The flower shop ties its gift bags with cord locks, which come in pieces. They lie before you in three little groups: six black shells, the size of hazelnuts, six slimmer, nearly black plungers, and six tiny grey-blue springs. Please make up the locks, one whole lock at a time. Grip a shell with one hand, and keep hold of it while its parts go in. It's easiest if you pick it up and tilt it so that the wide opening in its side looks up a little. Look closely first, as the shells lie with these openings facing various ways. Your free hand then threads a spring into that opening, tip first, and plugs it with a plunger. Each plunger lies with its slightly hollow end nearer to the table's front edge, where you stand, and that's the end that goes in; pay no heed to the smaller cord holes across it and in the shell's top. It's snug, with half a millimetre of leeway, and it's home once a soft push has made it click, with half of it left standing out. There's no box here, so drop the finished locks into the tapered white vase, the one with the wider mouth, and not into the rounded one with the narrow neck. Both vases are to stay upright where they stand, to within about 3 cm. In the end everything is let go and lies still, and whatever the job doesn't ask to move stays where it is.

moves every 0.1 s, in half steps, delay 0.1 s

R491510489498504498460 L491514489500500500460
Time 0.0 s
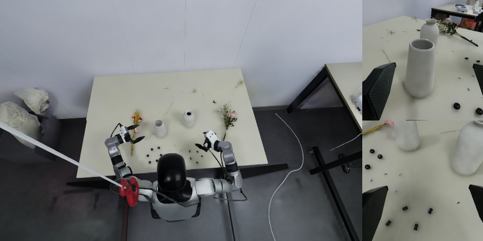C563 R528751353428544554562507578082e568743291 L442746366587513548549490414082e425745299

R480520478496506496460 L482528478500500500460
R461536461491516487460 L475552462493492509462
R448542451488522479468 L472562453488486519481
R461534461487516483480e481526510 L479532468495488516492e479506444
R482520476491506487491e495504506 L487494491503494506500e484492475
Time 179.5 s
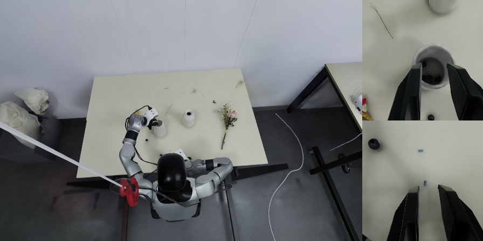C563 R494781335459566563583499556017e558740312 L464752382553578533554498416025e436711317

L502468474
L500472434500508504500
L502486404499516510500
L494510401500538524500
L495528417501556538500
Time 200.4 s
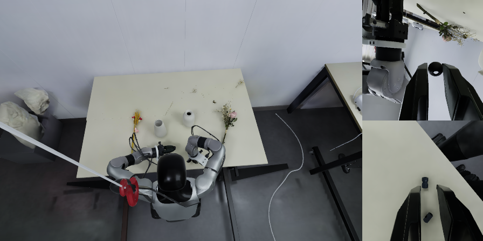C563 R525784327522595477436497423014e545718327 L493761340594522528466534588015e420723304

R497518506
R495514506
R495508506e494494503
R498502504e494492501
R500500504
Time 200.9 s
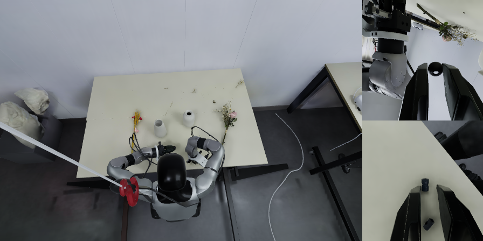C563 R524787328522595478436497423014e544720327 L493761340594522528466534588015e420723304

hold
hold
hold
R500500502502500500485
R500500502502500500485
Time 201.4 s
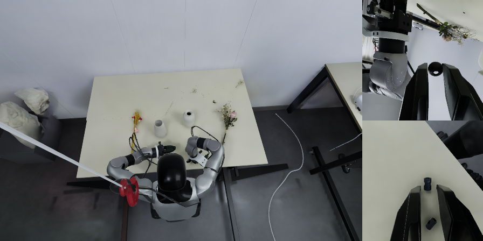C563 R524787328522595478435497424006e544719327 L493761340594522528466534588015e420723304

R500500502500498500494
R502500502500500500494
R502498500500500500494
R496482502502502504494
R492466505503506508494
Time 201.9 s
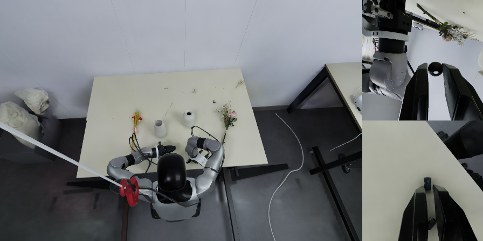C563 R525786328522595479436498424006e545718326 L493761340594522528466534588015e420723304

R475448512508516529494
R460440519512522545494
R443432531519528556494
R428430540521526558494
R422428545523528560494
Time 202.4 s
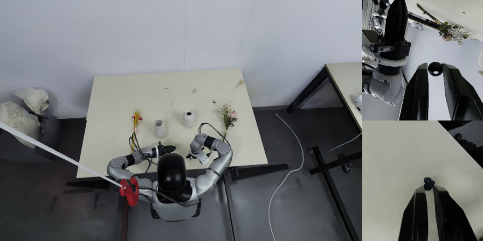C563 R520775333495599487426487434006e553713322 L493761340594522528466534588015e420723304

R420426545521528562494
R420428545521530562494
R418430545521530562494
R420432543523532564494
R422434541523532564494
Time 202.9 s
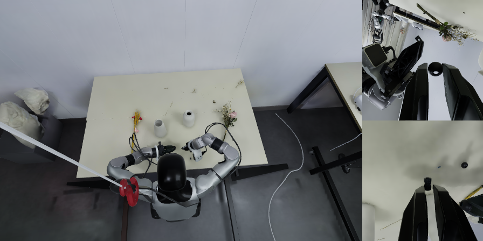C563 R504761343450586511423462448006e560712315 L493761340594522528466534588015e420723304

R435446533521530560494
R444456525521526554494
R463474513519520540494
R472486504514514527494
R484494499509506515494
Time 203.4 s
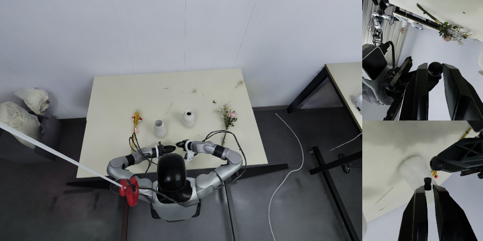C563 R494756346429564529430443457006e564715312 L493761340594522528466534588015e420723304

R490496497505502506494
R494500495
R496502496
R496504496
R496504496
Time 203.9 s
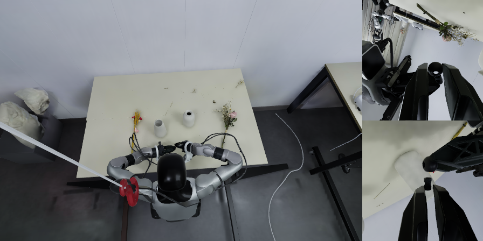C563 R493755346427560533432441456006e565717311 L493761340594522528466534588015e420723304

R498504496
R498504496
R498502496
hold
hold
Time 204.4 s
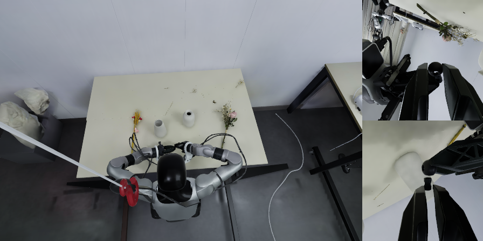C563 R492756345427560533432441456006e565717311 L493761340594522528466534588015e420723304

hold
hold
hold
hold
hold
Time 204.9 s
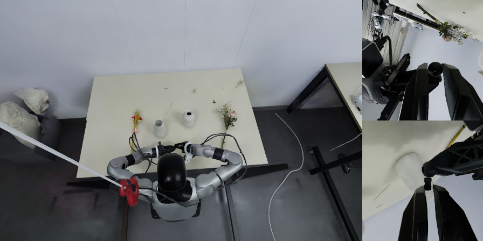C563 R492756345427560533432441456006e565717311 L493761340594522528466534588015e420723304

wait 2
R500502500
R498502498500502502494
R498502498
R498502498
hold
R500504498
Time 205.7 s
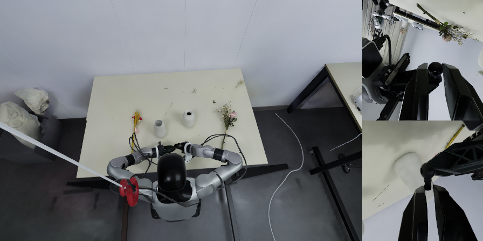C563 R492756345427559533432441457006e565718311 L493761340594522528466534588014e420723304

R500504498
R500504496
R500504496
R500506496
R502506496
